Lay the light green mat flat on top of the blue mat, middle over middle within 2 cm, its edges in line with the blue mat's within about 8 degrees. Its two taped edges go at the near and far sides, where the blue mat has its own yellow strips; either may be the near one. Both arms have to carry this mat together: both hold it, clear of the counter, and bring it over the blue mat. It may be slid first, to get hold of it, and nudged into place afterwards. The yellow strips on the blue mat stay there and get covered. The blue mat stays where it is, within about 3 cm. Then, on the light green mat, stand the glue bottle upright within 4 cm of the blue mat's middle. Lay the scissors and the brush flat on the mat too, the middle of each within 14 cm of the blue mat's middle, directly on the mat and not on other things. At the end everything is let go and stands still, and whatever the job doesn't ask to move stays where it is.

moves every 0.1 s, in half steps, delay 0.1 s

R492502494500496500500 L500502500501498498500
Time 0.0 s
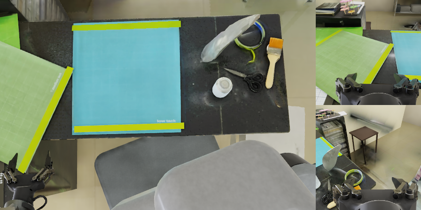C580 R622740349439559553565499576090e644715222 L410776266492558581600500510089e462733130

R482504487498492499500 L500502500504496495500
R461510471496482498495e512456492 L500506500509490489495
R445514462495472497495e514440493 L499508497511484485495e521488492
R444520454492470494492 L499510497512482483491e517480488
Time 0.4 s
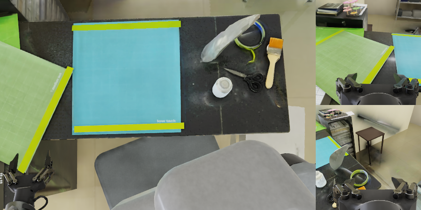C580 R616740346435560547558499582087e645712222 L410776266490555583599495515087e465734131

R441516455494472495495 L503516495511486485493
R445512462495474496500e511450505 L500514496511486485500
R445514462495474497495e512438508 L499512497509484484493e516488494
R443518456493472497495 L498510499512484483494e507482490
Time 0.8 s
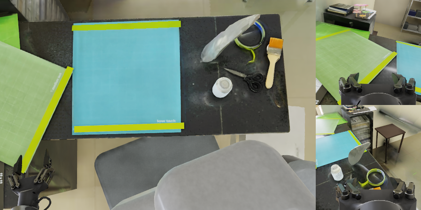C580 R605743338429563531541501591081e647703222 L410778265486548586595482525079e471732130

R447516458494474495500 L504514495511486485500
R444514459495474496494e509454519 L500514496511484485493
R440514457495470497495e511444525 L501512498512484483494e511488494
R447516458493472497500 L498510499511484485500e496482489
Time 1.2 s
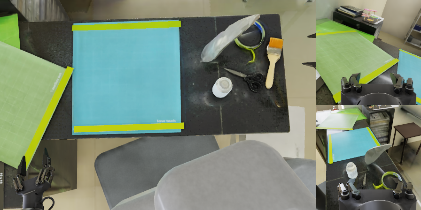C580 R592746329426565513520504598073e649695226 L409779265480541589588468534070e475731129

R446516460493474497495 L503516495509486484493
R442514458495472496495e506462534 L502514496512484483494
R444512459495472496500e506456536 L500512496511486485500e504490495
R444514459495474497495 L499510497511486485493e490484489
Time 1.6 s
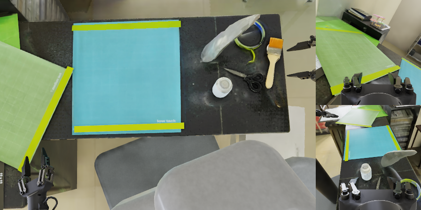C580 R582748322426567499504506600069e650689231 L409782264476536590581457539064e477730129

R440514459498472499495 L502514496512484483494
R443514461498474499500 L503514497511486485500
R442514464504476502495e502472529 L501512498511484485493e490490493
R436516466510476502500e500470524 L498510499512482483494e479484488
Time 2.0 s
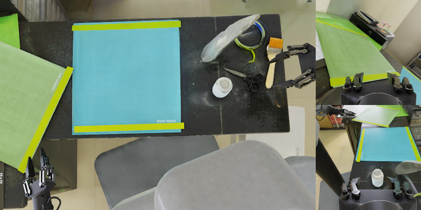C580 R569751315428568485485505599063e651686237 L408783264468530590570444544057e479729129

R443516467508480502500 L506516496509488484500
R440514472513482506495 L503514497511488485493
R435516474518482508500 L499512497514484484494e491496496
R439514474516484508500 L499510497511484485495e474490490
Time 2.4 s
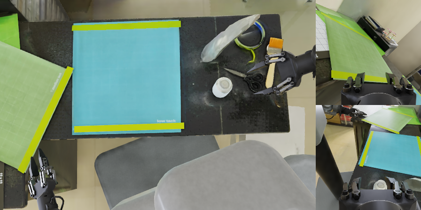C580 R558753310428567483474496596058e651683240 L408785263462527589560434545050e478728128

R438514476518486508500e499492511 L506516496509488484493
R434516476522484510500e500494513 L503514497512484483494
R441516471516484509500 L499512497511484485500e487500499
R437514473516484509493 L501510498511486485493e472496494
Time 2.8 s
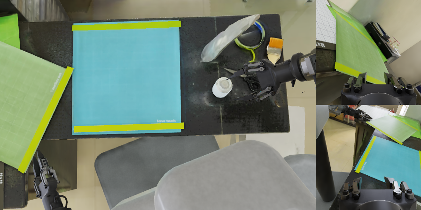C580 R544756306425564485464479591056e651683243 L407787263454523586545423545043e478728128

R432516475520484509493 L505514498512486483494
R436514473517484510495 L503514497511486485500
R438512472517484510495 L500512500511486485494e484506501
R433514474520484509495 L498510499512484483495e472504498
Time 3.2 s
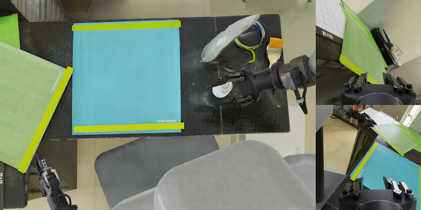C580 R532759303422562487457463582049e651684248 L407789262447521582531415542036e477729129

R436512473518484508500 L504512502511486485500
R436512471517482510495 L502512501511486485500
R433514474519482511500 L500514500514484484500e489514506
R438514472516484509500 L499512502513484486500e472510503
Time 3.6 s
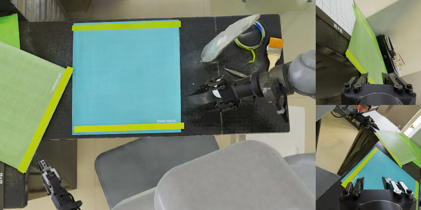C580 R520761299420559488452450572044e650685255 L407791262441520579519409537033e476731130

R437514469516484509500 L504514506511488485500
R432516471520482509500 L500512504512486483500
R437514469518482508500 L499512502511486485500e494516508
R435514468517482510493 L498512504511484485500e487516509
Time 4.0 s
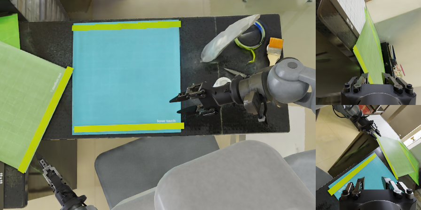C580 R508764296418555488449437558042e648688268 L407794262435520574505405530033e475735132

R433516469519482511493 L501514507511486485500
R440516468516484508495 L502510505513486486500
R441520466516484508495 L499510502510486487500
R436522462521484512500 L499512502510486487500e493516510
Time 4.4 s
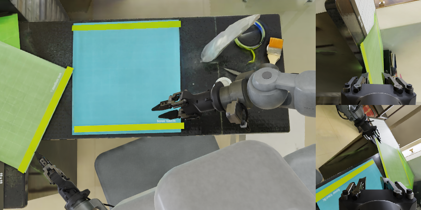C580 R495766291415552487448426543035e642691283 L407796263430521568492403522033e476738134

R450520464516486509500 L499508502507490490500e480512504
R472528452514490513500 L502506505504496495500
R481538445522492519500 L501504503504496495500
R493536448511494509500 L500504500
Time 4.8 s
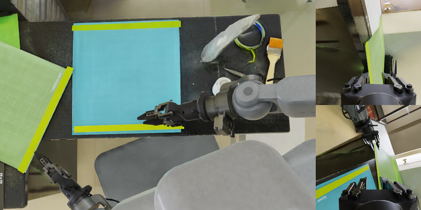C580 R486770285411544489454415526032e636696294 L406798263427522565486402516033e475740135

R509534447507498510500 Le483502499
R518534447514502517500 Le481500498
R527550431510502516500
R518556431510502518500
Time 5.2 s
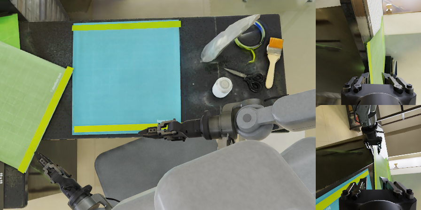C580 R488777275406533494466407514032e632703297 L406798263427522564484402516033e474740135

R511556437510502518500
R509554438509500515500
R504534458503498508500
R494528469502498505500
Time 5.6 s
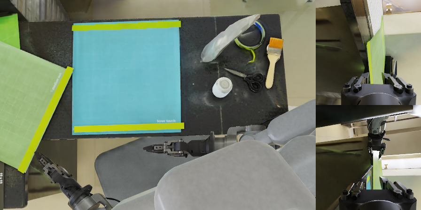C580 R490786265403523497476403508032e626714301 L406798263427522564484402516033e474741136

R487522481507500510500
R486526478505500509500
R487522481504500506500
R490516484504500506500
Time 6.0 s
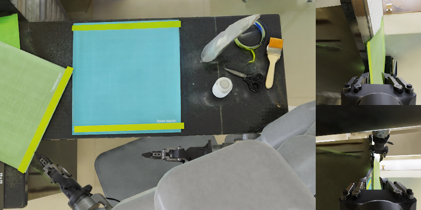C580 R488790263402519499481402504032e622720302 L406798263427522564484403516033e474741135

R493508490
R492508494
R490506498503498503500
R490506498
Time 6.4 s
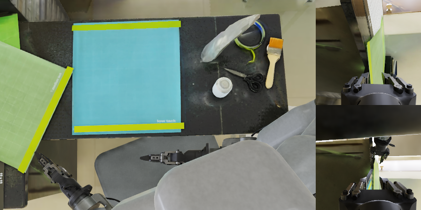C580 R487792261401516499484401503032e619725302 L406798263427522564484402516033e474741135

R490508498e501516487
R490506498501500503500e505518485
R494508499
R496504498
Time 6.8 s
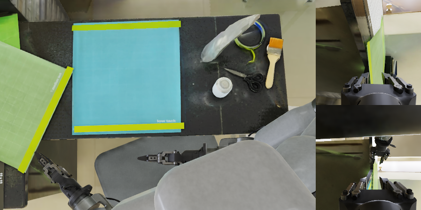C580 R485793261401515499485401502032e619727301 L406798263427522564484402516033e474741136

hold
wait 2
L499506502505500504500
L497510503510500511500
L494526504515498516500
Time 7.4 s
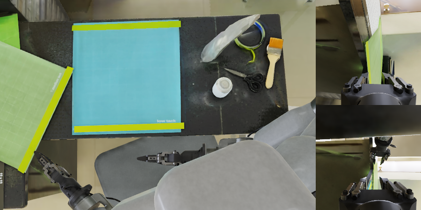C580 R485793261401514499485401502032e619728301 L406797263426518565488402512033e474742137

L489534506519498522500
L482530511511500514490e474540532
L479524512501500503490e458522516
L484504517501500503493
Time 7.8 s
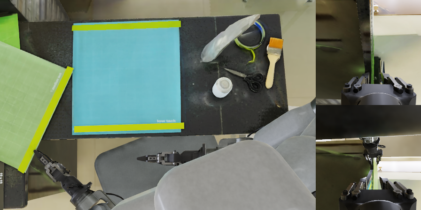C580 R485793261401514499486401502032e619728301 L402802266425502566499400502025e473750143

L490504513
L492504507
L493504506e479504503
L490504507e477504503
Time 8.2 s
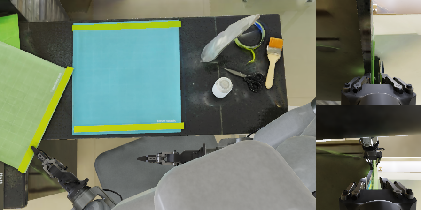C580 R485793261401514499486401502032e619728301 L401802268424502565499400502024e470752145

L493502510
L493502506
L493502506
L494502504500500500476
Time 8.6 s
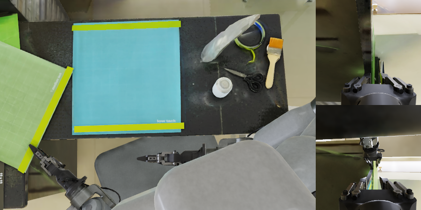C580 R485793261401514499486401502032e619728301 L399802269424502565499400501024e467752146

L497502501500500500476
L499502497500500500486
hold
hold
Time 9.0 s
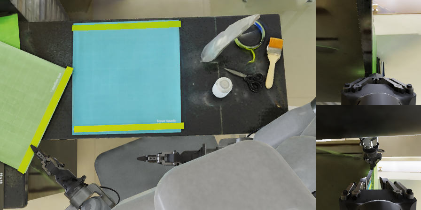C580 R485793261401514499486401502032e619728301 L399802270424502565499400501001e467752146

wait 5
L501496498501502498499
L501492498502506496499
L504492491501514498499
L508494484501522498499
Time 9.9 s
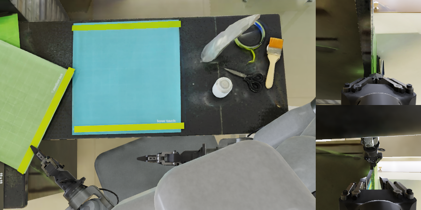C580 R485793261401514499486401502032e619728301 L400801269428502569498400500001e464750143

L508498477498526499499
L507498479499526502499
L507498479500526500499
L506502477498526499499
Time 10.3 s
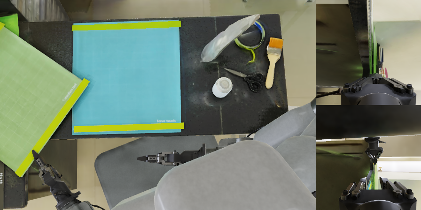C580 R485793261401514499486401502032e619728301 L401800266441502581497400501001e456743137

L506502477497526501499
L508504477499526502499
L508502477500526500499
L506504477498526499499
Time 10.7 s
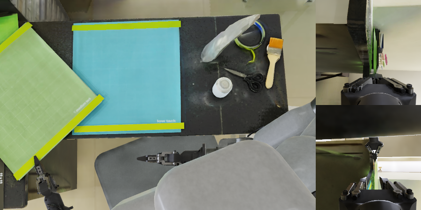C580 R485793261401514499486401502032e619728301 L404800261460502592497400501001e445734134

L506504477497526501499
L506504477499526502499
L508504477499528502499
L506504477497528501499
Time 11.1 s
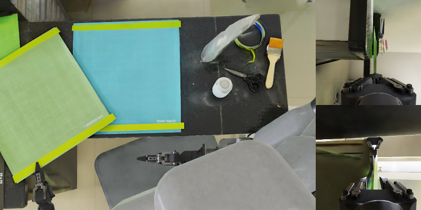C580 R485793261401514499486401502032e619728301 L406800257479502598498400501001e435728133

L506504477497526501499e464480506
L507504479499524502499e471488506
L502504486500514500499
L501502489500512500499
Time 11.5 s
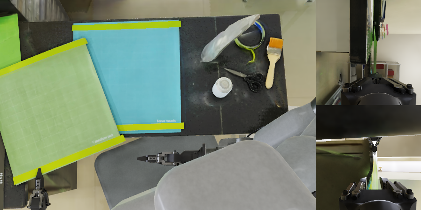C580 R485793261401514499486401502032e619728301 L407801253495502600498400502001e428725135

L505500489500514500499
L502502490499514502499
L504502491499512502499
L502502496500506500499
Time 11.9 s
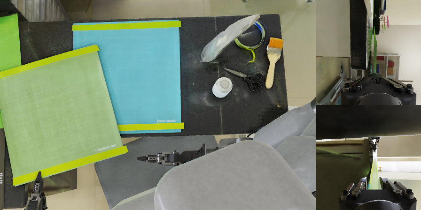C580 R485793261401514499486401502032e619728301 L408801251504502600499400502001e424724136

L502502496500508500499
L503500493500512500499
L500502496499508502499
hold
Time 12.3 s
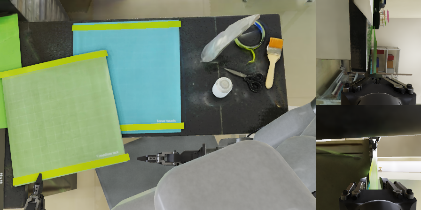C580 R485793261401514499486401502032e618728301 L409801250510502599499400502001e422723137

hold
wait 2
R496510500500500509500
R493518501500502515500
R477528498498502514495
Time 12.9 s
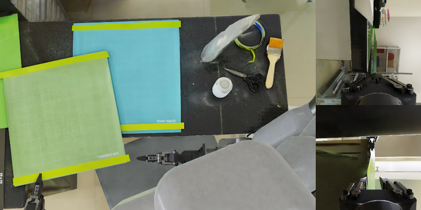C580 R484794261400508499492400501032e616732300 L409801250511502599499400502001e421723138

R460524495498500514495
R447514495498498508492
R440506497499500502494e470536493
R450498499499500502494e482526492
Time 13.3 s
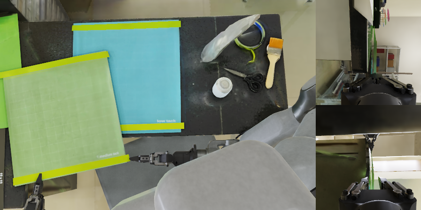C580 R477798261400503499497400502025e610739299 L409801250511502599499400502001e421723138

R463496499
R483502499500500500478
R494500499500500500479
R499502502501500498489
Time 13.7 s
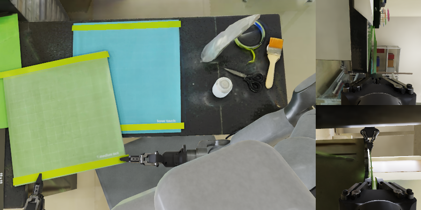C580 R471798260400502499498400502006e607743299 L409801250511502599499400503001e421723138

hold
hold
hold
R504488502 L504488500
R507476503 L507476503
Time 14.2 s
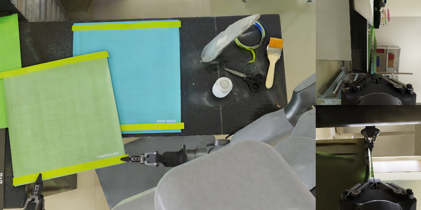C580 R471797261400502499498400502001e607742299 L409800250511502599499400503001e421722137

R513458506 L513458506
R518444508 L517444506
R516452508e537468495 L517450506
R512464508e531478490 L513464506
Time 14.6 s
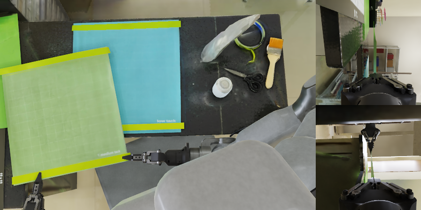C580 R473789261400502499498400502001e611737300 L411792251511503599499400503001e420716135

R506482505 L507482503
R503494503 L504492502
L501500498
hold
